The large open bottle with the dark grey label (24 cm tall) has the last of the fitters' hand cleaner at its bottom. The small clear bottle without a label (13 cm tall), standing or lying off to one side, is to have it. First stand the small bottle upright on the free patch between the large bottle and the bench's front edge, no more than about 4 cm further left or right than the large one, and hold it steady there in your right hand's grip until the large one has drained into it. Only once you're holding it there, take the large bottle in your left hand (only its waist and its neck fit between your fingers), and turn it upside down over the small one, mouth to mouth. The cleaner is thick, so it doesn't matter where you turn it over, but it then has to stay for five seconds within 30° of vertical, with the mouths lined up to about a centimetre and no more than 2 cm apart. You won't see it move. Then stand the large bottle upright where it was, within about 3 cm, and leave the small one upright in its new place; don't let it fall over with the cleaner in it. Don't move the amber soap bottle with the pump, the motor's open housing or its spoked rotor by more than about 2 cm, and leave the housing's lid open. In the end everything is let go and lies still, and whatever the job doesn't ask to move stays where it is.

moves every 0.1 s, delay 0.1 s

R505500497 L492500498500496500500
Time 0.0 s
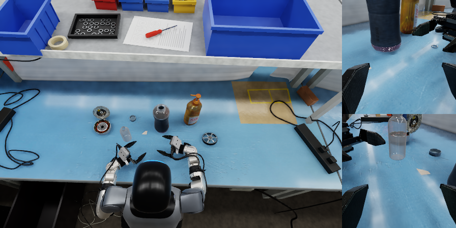C559 R495752355406516532532499595082e542737294 L471751349575507566566499425082e438737273

R510499495500501501500 L483500496500491500500
R516497492501502502500 L471498496501485500500
R520494492501502504500 L464495497502481500500
R522494490502502504500 L458493504502477500500
R523493490502503504500 L454491511502476500500
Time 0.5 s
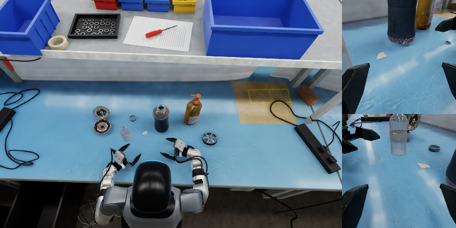C559 R501753351407515533533501594082e545737290 L459752348559509580581498441082e438737268

R521493491502503504500 L457491517501478501500
R519493493502502504500 L461494518500480501500
R516494495502502503500 L470494517500485500500
R514495495502502502500 L475496514500488500500
R509496497 L484499507500492500500
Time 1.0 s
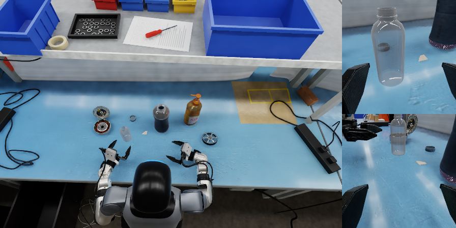C559 R509752347407511536536501593082e548737285 L445749356536508593593500464082e438737268

R505496500 L491500503500496500500
R502497501 L495499501
R502498501 L496499500
R502498501 L497499500
R502498501 L497499500
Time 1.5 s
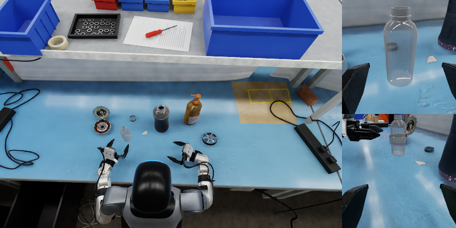C559 R509751347407510536536500593082e548737284 L443750356533509594595499467082e438737269

R502499501 L498499500
hold
hold
hold
hold
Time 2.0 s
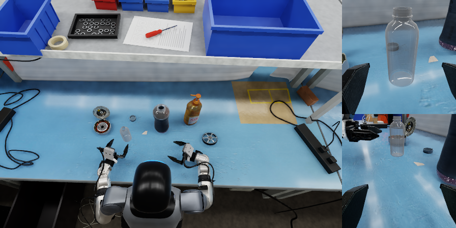C559 R510751347407509537537500593082e548737284 L443750356532509594595500468082e438737270

L503500511
L506501522
L507504528
L508509526
L507509523
L508508520
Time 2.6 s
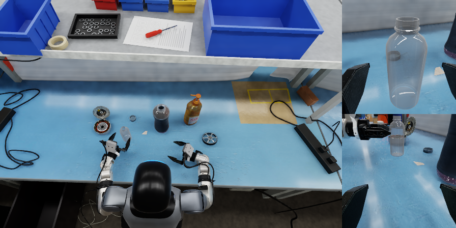C559 R510751347407510537537500593082e548737284 L445749367532507594595500468082e439738278

L508507516
L508506514
L506505510
L506504508
L505503505499501500460
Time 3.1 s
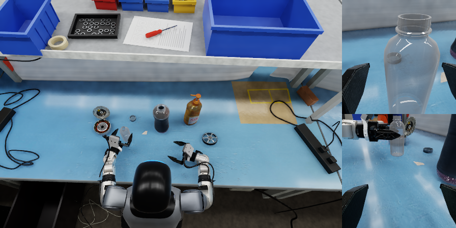C559 R510751347407510537537500593082e548737284 L446750373532508594595499468082e440738284

L505501503500501500460
L505501501500501501460
L505500501500501501460
L505500501500501501460
L505500501500501500460
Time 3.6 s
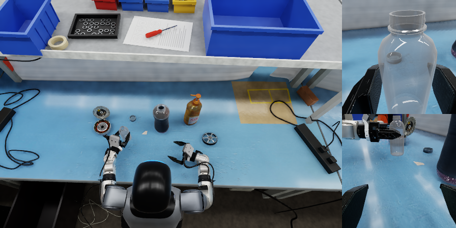C559 R510751347407510537537500593082e548737284 L447751373532509595595499468048e440738285

L504500501500501500460
L503500501
hold
hold
hold
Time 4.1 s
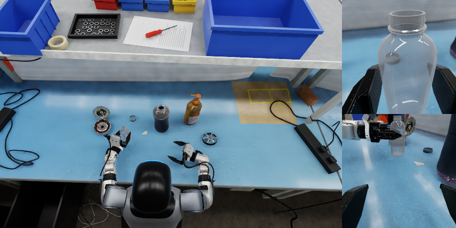C559 R510751347407510537537500593082e548737284 L448751373532509594595499468048e440738285

hold
L502488500500503500490
L504476500500506500490
L523467494501513500490
L539468488500518499490
L557477482500522499490
L565485480500523499490
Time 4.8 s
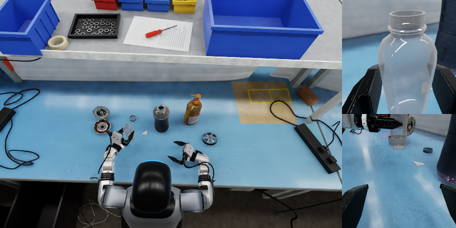C559 R510751347407510537537500593082e548737284 L460740370550509586586500450048e438737284

L565495478500521499490
L563500478500519499490
L556505480500517500490
L550509481500516500490
L540513484501513500490
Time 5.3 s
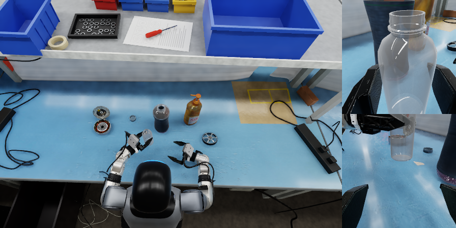C559 R510751347407510537537500593082e548737284 L486740361573508568569499427048e441739284

L534516486501511500490
L522520490501508500490
L514521493500506500490
L506519496500503500490
L503514498
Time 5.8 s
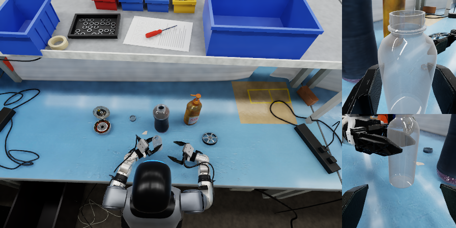C559 R510751347407510537537500593082e548737284 L495747357580508560560499420048e444740285

L502507499
L501502499
L501500499
hold
hold
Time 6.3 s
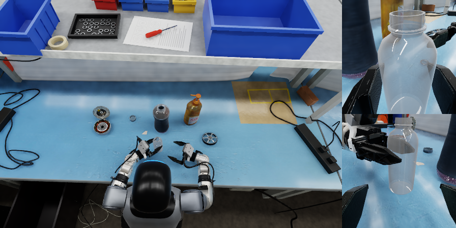C559 R510751347407510537537500593082e548737284 L495750356580509560560499420048e445740285

hold
hold
hold
hold
L501500500500500500528
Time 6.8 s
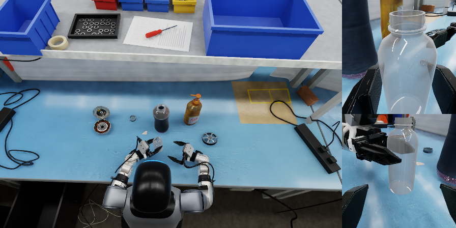C559 R510751347407510537537500593082e548737284 L496750356580508559560499420048e445740285

L500500500500500500528
L500500500500500500523
L500500500500500501505
hold
hold
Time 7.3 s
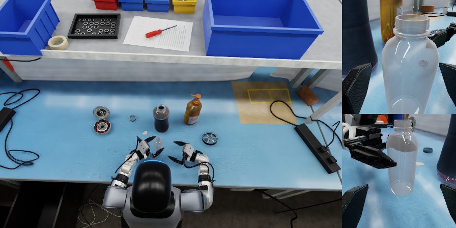C559 R510751347407510537537500593082e548737284 L496750356580508559559499419075e445740285

hold
R493500502 L496489498500500500507
R486501505 L492477495500500500507
R476502508 L487460494
R470502510 L483447495
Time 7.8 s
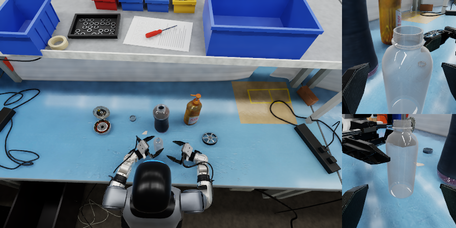C559 R506751349408509537537500593082e547738286 L494744355581509559559500419081e442739285

R468504510 L481440502500497498500
R469505510 L480439509500494497500
R471505509 L481444523501488496500
R474504508 L481453533502483496500
R478503506 L488468540501482496500
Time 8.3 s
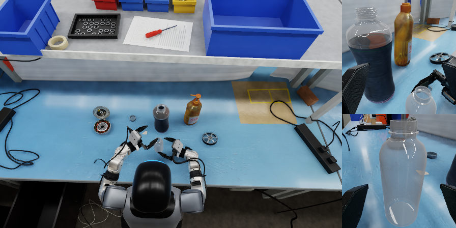C559 R494752354408509537537500593082e541739290 L487718361574504568568501426081e439735292

R481502504 L493481541500484497500
R485502503 L499494535499489498500
R487501502 L502501529499493500500
R491499501500499500460 L503503517499497500500
R493498500501498500460 L500501508
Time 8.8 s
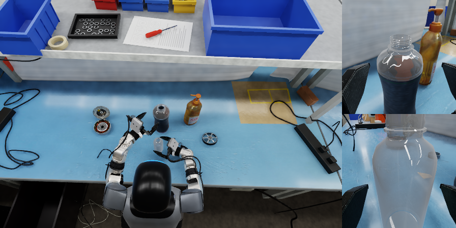C559 R490753355408510537538501593068e538739292 L487713375564502577577499436081e444733302

R494498500501498500460 L499501503
R494498500501498500460 L499499502
R494497499501499500460 L499499502
R494497499501499500460 L499499502
R496497499 L499498502
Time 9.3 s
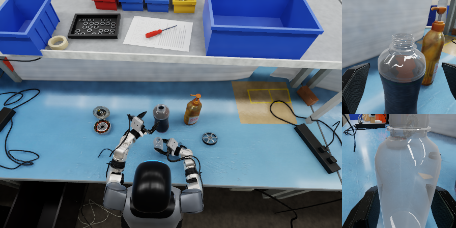C559 R489753355408510537537500593049e538739293 L487713375563502577577499437081e445733303

R498500500
hold
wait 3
L507499509
L514499518
L519500523
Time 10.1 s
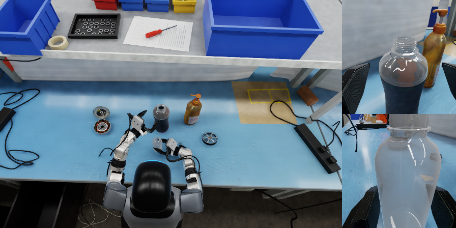C559 R489753355407510536537500593049e538739293 L489711378563500578578499437081e447732306

L519503523
L517504520
L515504518
L512503515
L511503513
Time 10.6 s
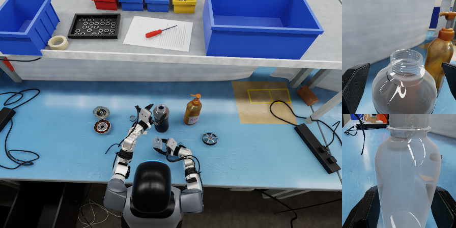C559 R489753355407510536537500593049e537739293 L497712387563501578578499437081e452728312

L508502509
L507501506
L505500502501501501460
L504500500501501501460
L503499499501501501460
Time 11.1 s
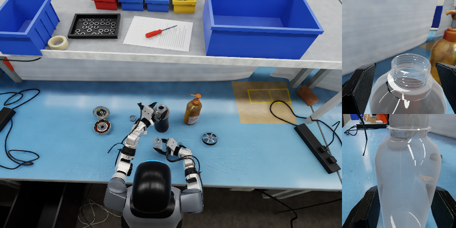C559 R489753355407510536537500593049e537739293 L498712390562502578578499438048e454726314

L503499498500501500460
L503499498500501500464
L503499498500501500464
L503499499500501500464
L502499499
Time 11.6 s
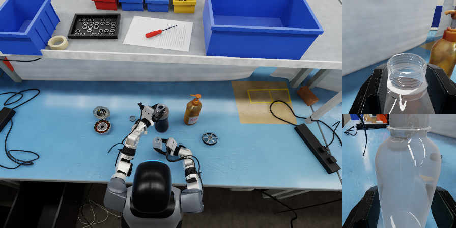C559 R489753355407510536537500593049e537739293 L499712390562502578578499438038e454726314

hold
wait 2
L501491499504499506490
L501483499508498512490
L500477496514496520490
L500477493517494526490
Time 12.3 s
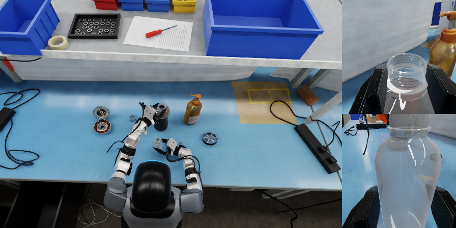C559 R489753355407510536537500593049e537739293 L500708389561503579578513439038e453724315

L502481488521494530490
L503485485522494532490
L502491482524495532490
L502494481524495532490
L501498480525496531490
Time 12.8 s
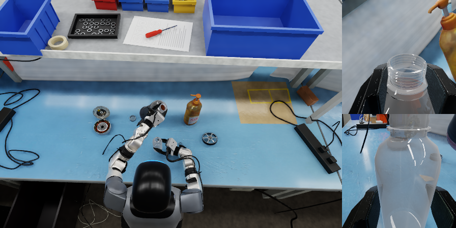C559 R489753355407510536537500593049e537739293 L501702382555502583562566457038e447721317

L500502480526496531490
L498503480527498530490
L497507480527498530490
L496508480528500530490
L495509480529502529490
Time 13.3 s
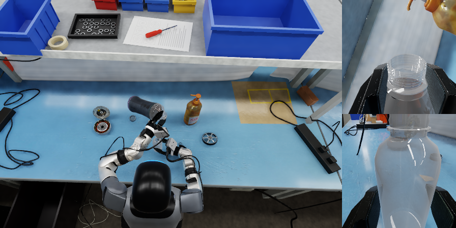C559 R489753355407510536537500593049e537739293 L501705373556495583523597491038e437717315

L493511481529503529490
L493512481528504529490
L493513481529506529490
L492515482529507528490
L492519485528508528490
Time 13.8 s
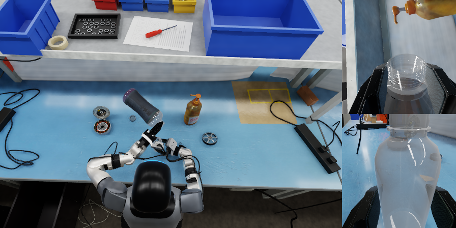C559 R489753355407510536537500593049e537739293 L499711364567487573482593533038e428712311

L491521487528508529490
L491523489528509529490
L491524491528509529490
L492524494526509527490
L493522496525509525490
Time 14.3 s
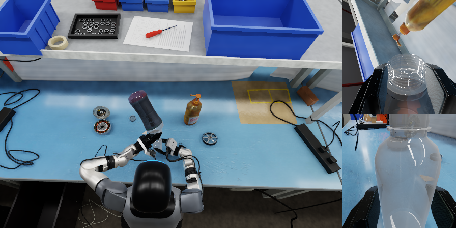C559 R489753355407510536537500593049e537739293 L497722357582491557459559569038e424709308

L494520499522508522490
L494518501519507520490
L495515502516506517490
L496513503514505514490
L496509504511503511490
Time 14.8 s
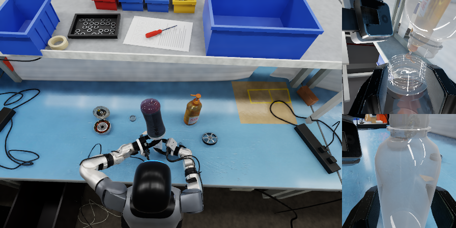C559 R489753355407510536537500593049e537739293 L496730355590501544458527587038e425708309

L496507505509502508490
L496502505506501505490
L495500505504499502490
L495498505503498501490
L495498505502498501490
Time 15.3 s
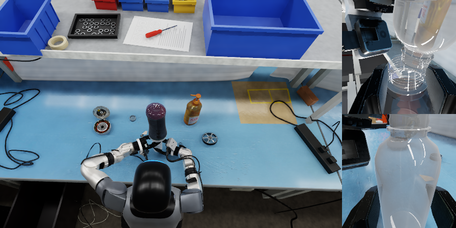C559 R489753355407510536537500593049e537739293 L497732355591505540460518590038e425708310

L495498506
L495498506
L495498505
L497498504
L498498502
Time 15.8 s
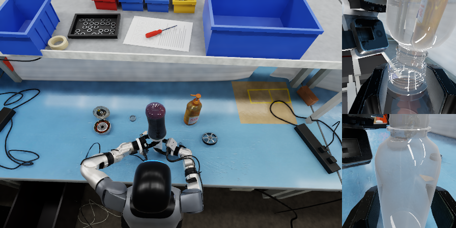C559 R489753355407510536537500593049e537739293 L496732356591505542458517589038e425708310

hold
hold
hold
hold
hold
hold
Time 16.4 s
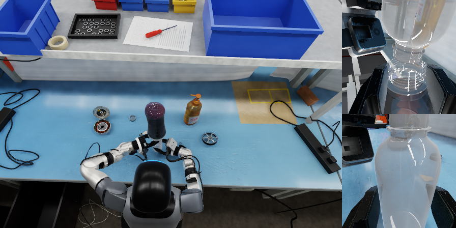C559 R489753355407510536537500593049e537739293 L495731357591505542458516589038e425708310

hold
hold
hold
hold
hold
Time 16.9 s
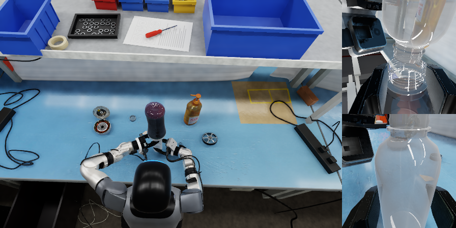C559 R489753355407510536537500593049e537739293 L495731356591505542458516589038e425708310

hold
hold
hold
hold
hold
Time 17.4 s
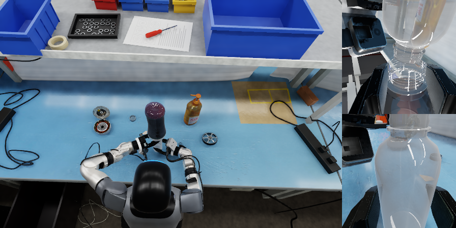C559 R489753355407510536537500593049e537739293 L495732356591505542458516589038e425708310

hold
hold
hold
hold
hold
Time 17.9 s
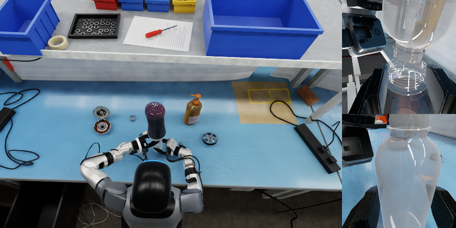C559 R489753355407510536537500593049e537739293 L495732356591505542458516589038e425708310

hold
hold
hold
hold
hold
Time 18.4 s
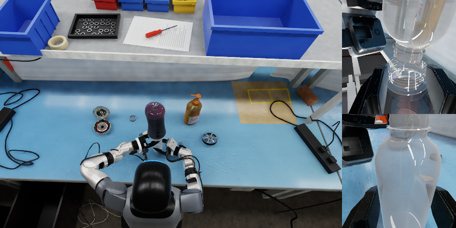C559 R489753355407510536537500593049e537739293 L495732356591505542458516589038e425708310

hold
hold
hold
hold
hold
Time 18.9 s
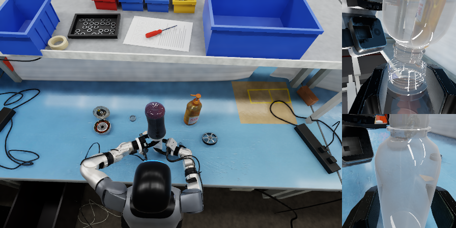C559 R489753355407510536537500593049e537739293 L495732356591505542458516589038e425708310

hold
hold
hold
hold
hold
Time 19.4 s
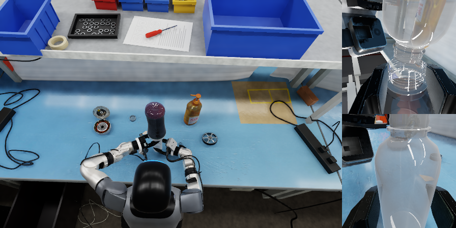C559 R489753355407510536537500593049e537739293 L495732356591505542458516589038e425708310

hold
hold
hold
hold
hold
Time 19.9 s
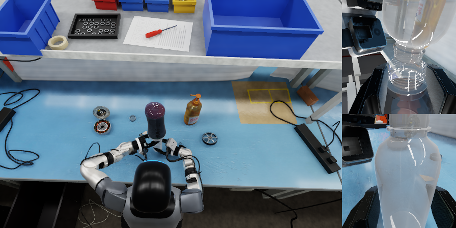C559 R489753355407510536537500593049e537739293 L495732356591505542458516589038e425708310

hold
hold
hold
hold
hold
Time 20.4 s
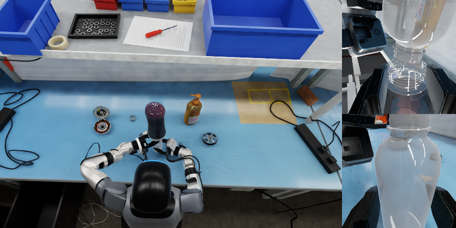C559 R489753355407510536537500593049e537739293 L495732356591505542458516589038e425708310

hold
hold
hold
hold
hold
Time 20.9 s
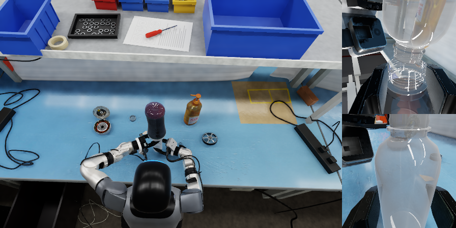C559 R489753355407510536537500593049e537739293 L495732356591505542458516589038e425708310

hold
hold
hold
hold
hold
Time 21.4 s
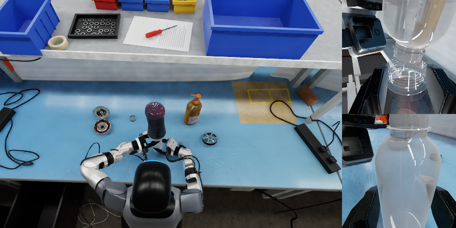C559 R489753355407510536537500593049e537739293 L495732356591505542458516589038e425708309

hold
L500495500496498495490
L500489500491495489490
L500481502484492482490
L501475504479490477490
L503473507475489473490
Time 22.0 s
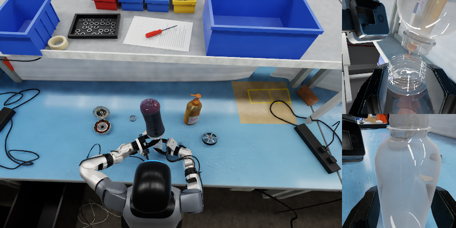C559 R489753355407510536537500593049e537739293 L495726357587497549456538581038e424709308

L504472508474489471490
L505472511473490470490
L507473512473491470490
L507474515473491470490
L507476516472491470490
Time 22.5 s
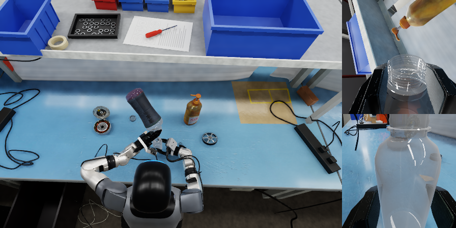C559 R489753355407510536537500593049e537739293 L497715362574486566471582550037e426712309

L507477518472492470490
L506479519472493470490
L505481521473495470490
L504481521474496469490
L503483522474497469490
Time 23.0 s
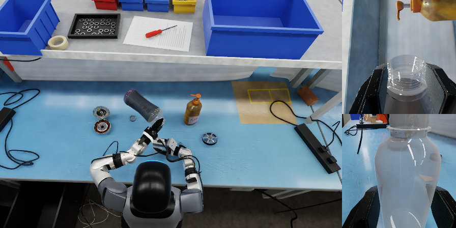C559 R489753355407510536537500593049e537739293 L501707370561489579510599507037e434717312

L500484523473497470490
L499486523473498470490
L498488523474500469490
L497492522474501469490
L496494522475502468490
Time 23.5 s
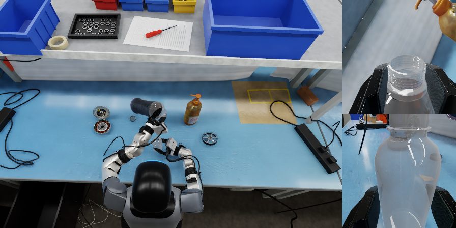C559 R489753355407510536537500593049e537739293 L501703380554498584553579468038e444721315

L497497519477503469490
L497500518478504469490
L499502514481505472490
L500503511483506474490
L502506508486505477490
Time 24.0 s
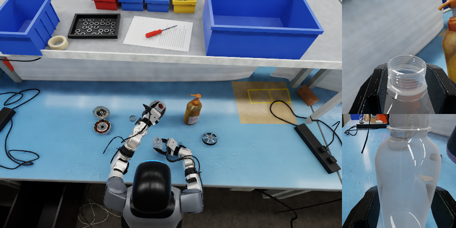C559 R489753355407510536537500593049e537739293 L498706388557504582577534445038e451723316

L503508505488505479490
L505510502490505483490
L505511500492505486490
L507509498495505489490
L508506497497504491490
